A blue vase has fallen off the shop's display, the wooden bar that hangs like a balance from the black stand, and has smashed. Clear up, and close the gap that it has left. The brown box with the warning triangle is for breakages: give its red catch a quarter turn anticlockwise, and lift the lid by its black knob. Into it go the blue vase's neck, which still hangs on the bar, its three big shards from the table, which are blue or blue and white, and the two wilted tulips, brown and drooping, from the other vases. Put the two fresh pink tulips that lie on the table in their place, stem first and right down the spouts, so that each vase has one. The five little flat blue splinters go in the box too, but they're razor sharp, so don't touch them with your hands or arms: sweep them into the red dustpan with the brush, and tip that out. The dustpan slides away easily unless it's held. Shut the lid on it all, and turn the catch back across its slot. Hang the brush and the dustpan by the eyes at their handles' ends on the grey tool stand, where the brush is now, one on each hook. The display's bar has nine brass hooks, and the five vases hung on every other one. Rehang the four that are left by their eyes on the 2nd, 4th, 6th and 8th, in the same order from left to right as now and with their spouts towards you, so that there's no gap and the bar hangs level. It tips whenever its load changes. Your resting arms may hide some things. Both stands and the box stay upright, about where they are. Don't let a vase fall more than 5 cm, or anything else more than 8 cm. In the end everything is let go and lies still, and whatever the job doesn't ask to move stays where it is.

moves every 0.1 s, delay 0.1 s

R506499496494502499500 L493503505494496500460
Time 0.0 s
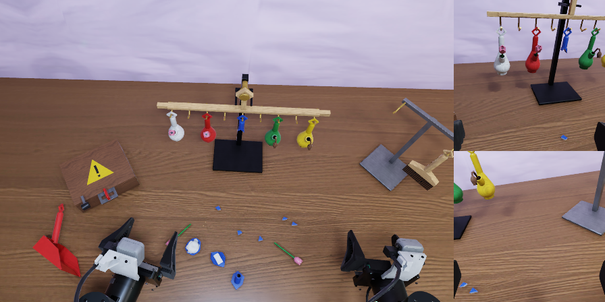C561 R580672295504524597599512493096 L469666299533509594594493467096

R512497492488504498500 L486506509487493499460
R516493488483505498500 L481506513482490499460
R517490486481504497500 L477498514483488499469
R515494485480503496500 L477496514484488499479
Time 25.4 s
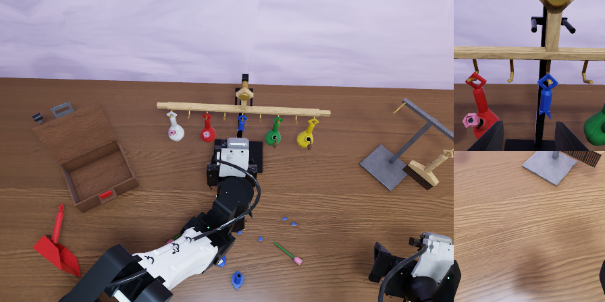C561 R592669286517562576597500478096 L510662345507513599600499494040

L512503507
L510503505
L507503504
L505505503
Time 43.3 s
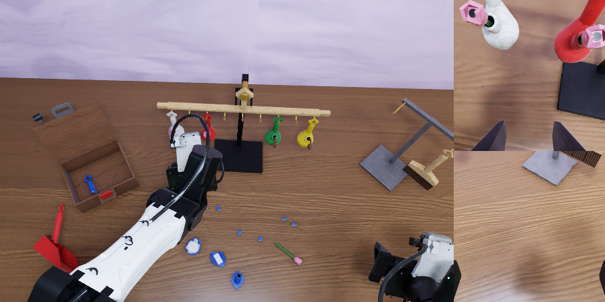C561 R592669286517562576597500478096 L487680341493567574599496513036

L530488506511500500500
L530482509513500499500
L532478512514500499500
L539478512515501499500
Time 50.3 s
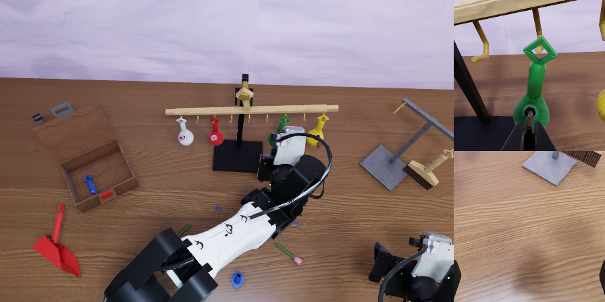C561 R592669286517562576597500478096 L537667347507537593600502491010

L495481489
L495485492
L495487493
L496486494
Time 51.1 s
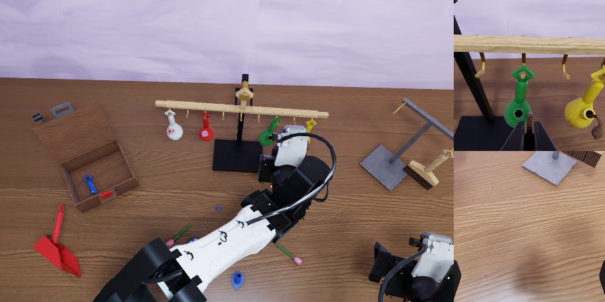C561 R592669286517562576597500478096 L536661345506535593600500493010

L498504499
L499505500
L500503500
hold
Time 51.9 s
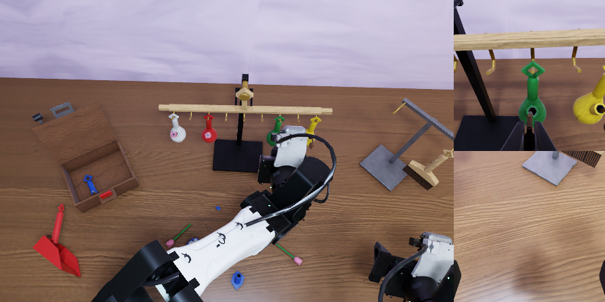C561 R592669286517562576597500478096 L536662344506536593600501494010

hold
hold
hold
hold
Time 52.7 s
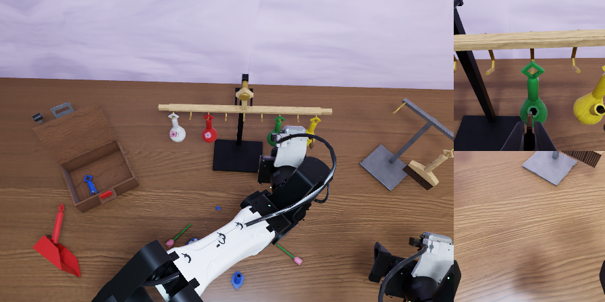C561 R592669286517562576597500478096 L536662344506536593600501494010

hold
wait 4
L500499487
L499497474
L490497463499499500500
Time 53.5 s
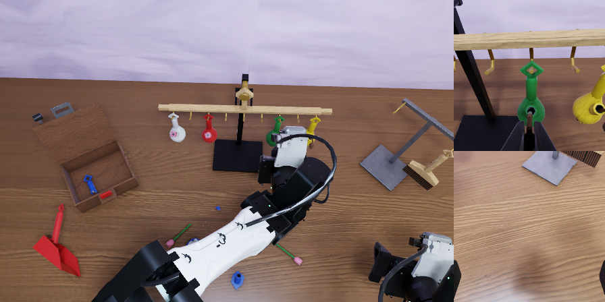C561 R592669286517562576597500478096 L536663342506536593600501493010

L480492458
L478487471500496498500
L468491487500494498500
L460499499498492499500
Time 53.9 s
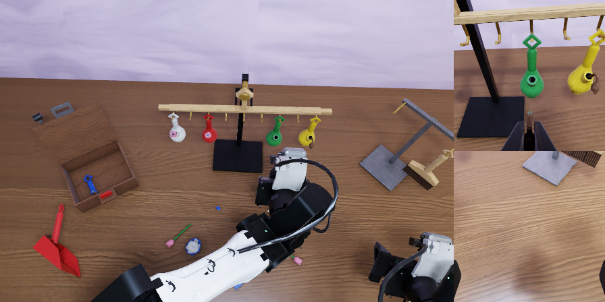C561 R592669286517562576597500478096 L533660331508537593600500492010

L449507503497491500500
L457505504497492500500
L460502502498493498500
L461502501497495498500
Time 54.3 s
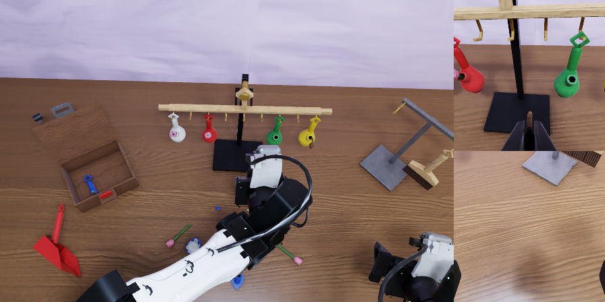C561 R592669286517562576597500478096 L520663333499539592600501501010

L454505501496494498500
L465503501497496498500
L466504501497496498500
L465507500496497498500
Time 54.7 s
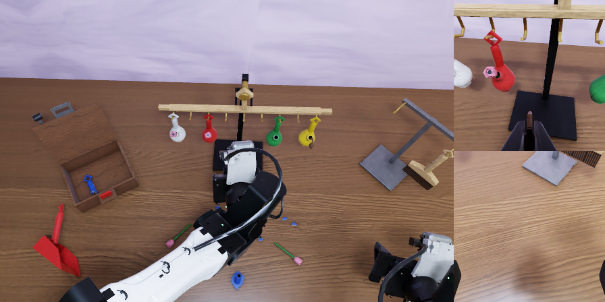C561 R592669286517562576597500478096 L508664335494542591600500507010

L456508501496495498500
L466504500497496498500
L468504500497497498500
L467505500497497499500
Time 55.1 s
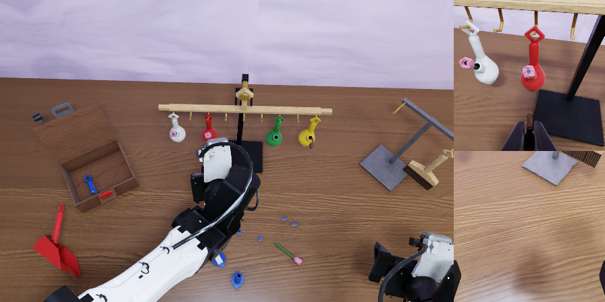C561 R592669286517562576597500478096 L497666337489545589599499513010

L456508501496496499500
L467505500497497500500
L469504500497498499500
L468505500496498499500
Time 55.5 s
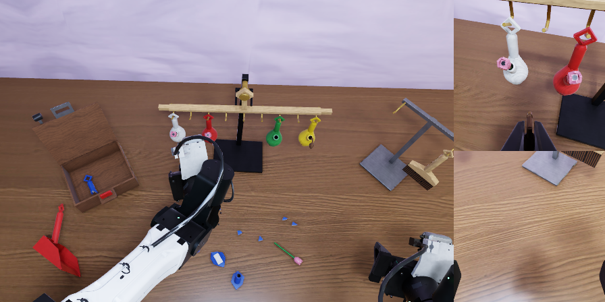C561 R592669286517562576597500478096 L485667338484548586598498520010

L460508500496497499500
L468506499497498500500
L470506498496499500500
L469505500497499499500
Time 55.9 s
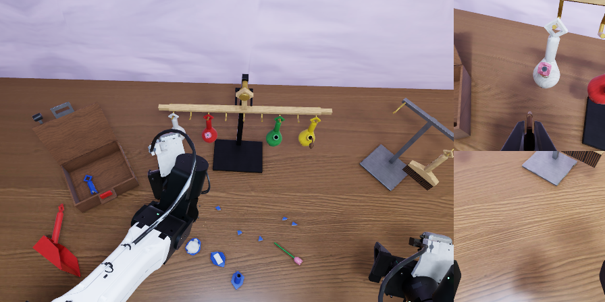C561 R592669286517562576597500478096 L474670340479551584597498525010

L460506501496497499500
L469505499497498500500
L472505499497499500500
L470507499496499499500
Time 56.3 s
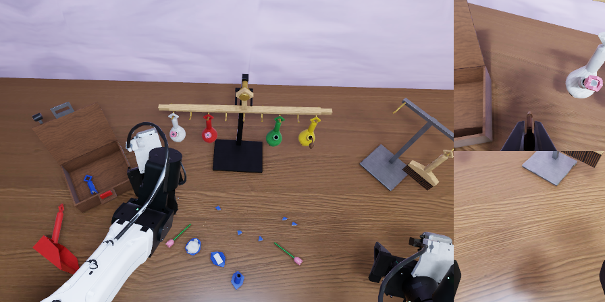C561 R592669286517562576597500478096 L462671342475553581595498531010

L461507500496497499500
L470506499497498500500
L473507500496499500500
L471508501496499499500
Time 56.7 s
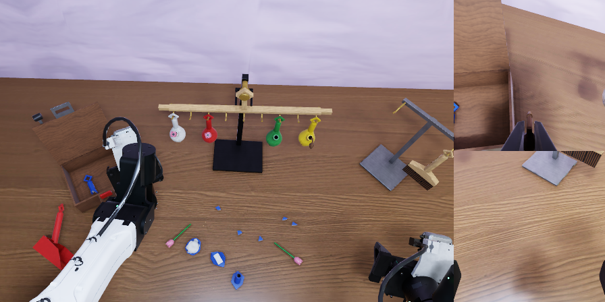C561 R592669286517562576597500478096 L450672342471555578593498536010

L462510502495498499500
L471509502496498500500
L474507505496499500500
L472504507497499499500
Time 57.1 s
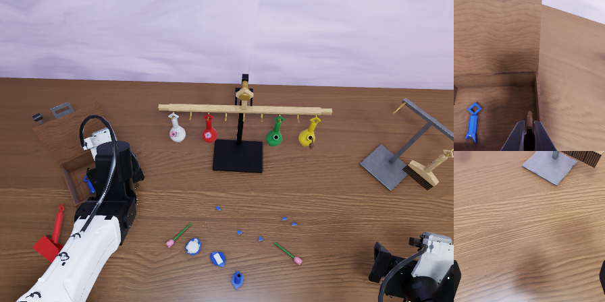C561 R592669286517562576597500478096 L439675342467559574591499542010

L463504509497498499500
L470503506497498499500
L473508506497499499500
L473512508497499499500
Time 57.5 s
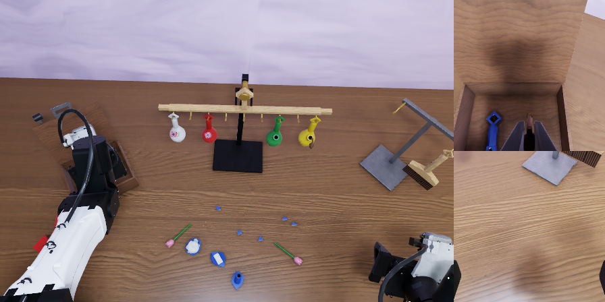C561 R592669286517562576597500478096 L428676344463561570588499547010

L472514509497499499500
L474521510
L484524513
L493518514
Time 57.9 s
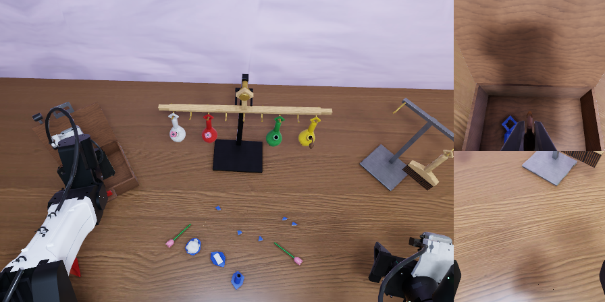C561 R592669286517562576597500478096 L419684346462565566587501550010

L496517512502502501500
L496514511503502501500
L495516509
L496517507
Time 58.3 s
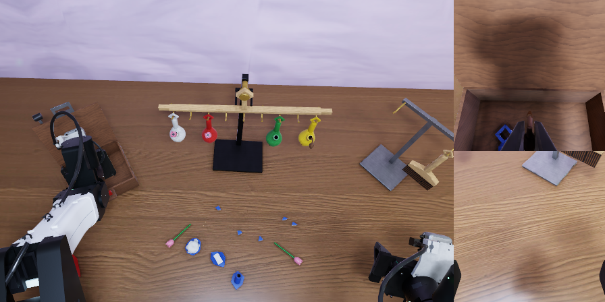C561 R592669286517562576597500478096 L419690349463564567587500548010

L496513504
L498512502
L498512500
L499515499
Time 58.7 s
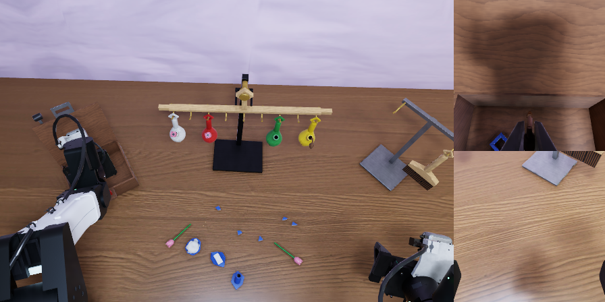C561 R592669286517562576597500478096 L418692351463563568588500548010

L499516498
L499516498
L499513498
L499510498
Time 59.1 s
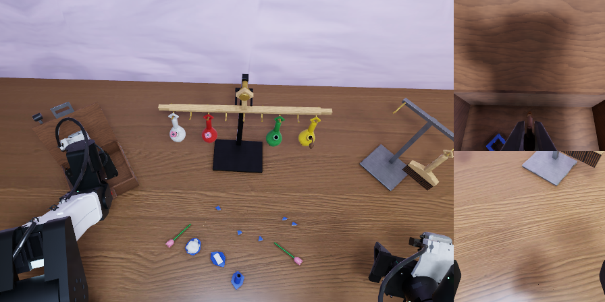C561 R592669286517562576597500478096 L418695351463563568588500548010

L499508497
L499507497
L499508496
L499507497
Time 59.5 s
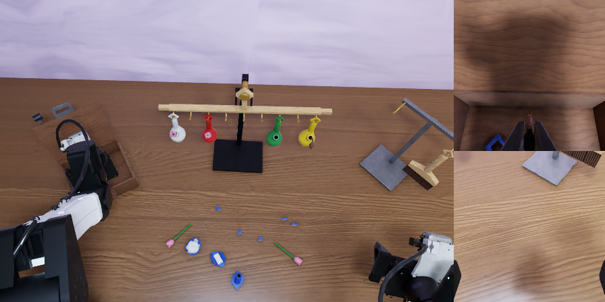C561 R592669286517562576597500478096 L418696351463563568588500548010

L500505498
hold
hold
hold
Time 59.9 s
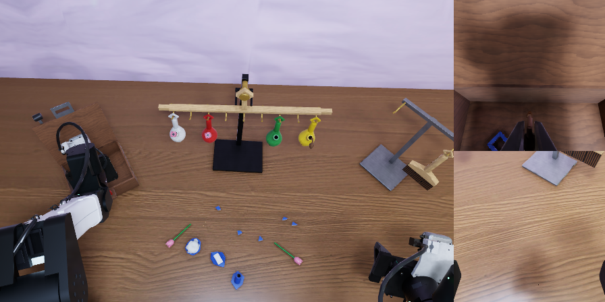C561 R592669286517562576597500478096 L418697350463563568588500548010

hold
hold
L500500500500500500520
L500500500500500500520
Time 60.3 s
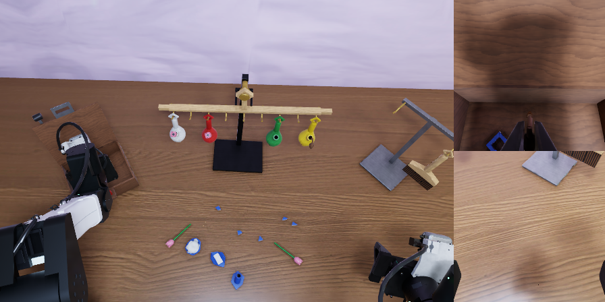C561 R592669286517562576597500478096 L418697350463563568588500548017

L500500500500500500513
hold
hold
hold
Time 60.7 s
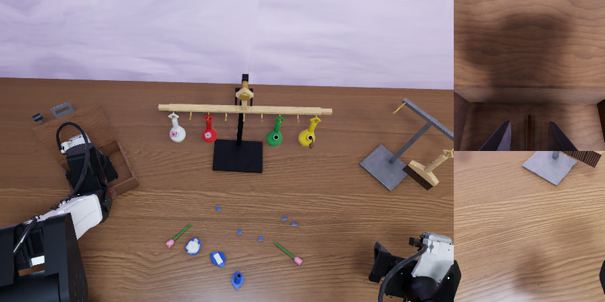C561 R592669286517562576597500478096 L418697350463563568588500548029

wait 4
L503487497
L506474495
L517462491500501500506
L526450490502502500506
L537457491504503501500
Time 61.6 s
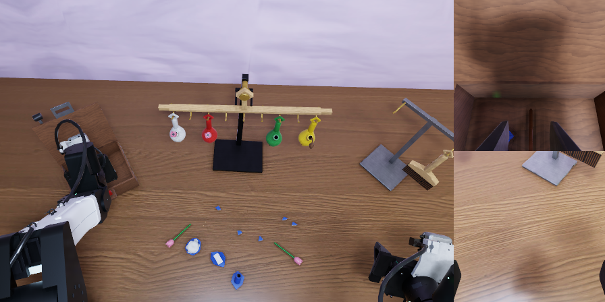C561 R592669286517562576597500478096 L421690349464563569589500546035

L543474489503504500500
L544491486501503500500
L529497488
L527490491502500500500
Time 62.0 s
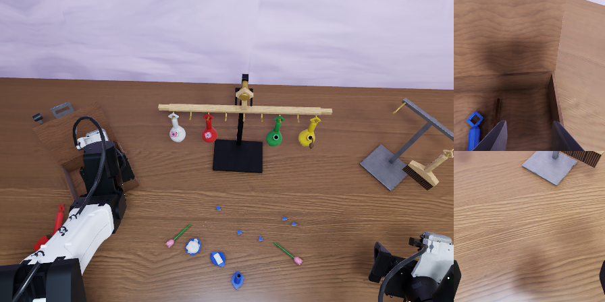C561 R592669286517562576597500478096 L436686346470562572592500538035

L530484492505500500500
L537482491506501501500
L529484493505500500500
L527484494506500500500
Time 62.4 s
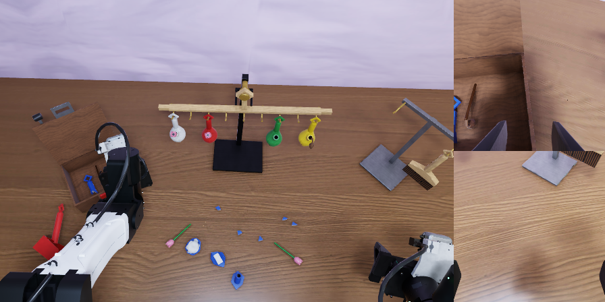C561 R592669286517562576597500478096 L448685344474561575594500533035

L529484493506499500500
L536483492506500501500
L529482495506500500500
L526483494506499500500
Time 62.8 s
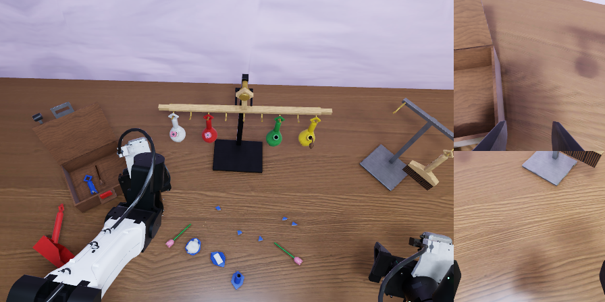C561 R592669286517562576597500478096 L460684342478559578596500528035

L527483493506499500500
L534483491506500500500
L527485493505500500500
L525484494505499500500
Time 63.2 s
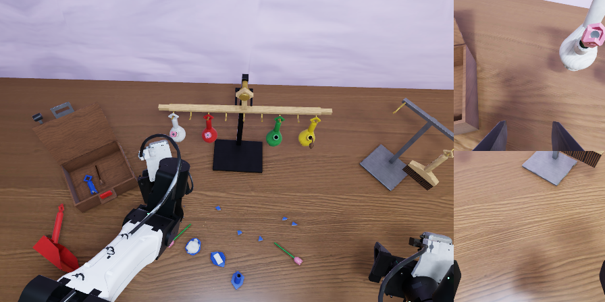C561 R592669286517562576597500478096 L471682340481556581597499523035

L527483495505498500500
L535482495506500500500
L529483498506500500500
L527483501506499500500
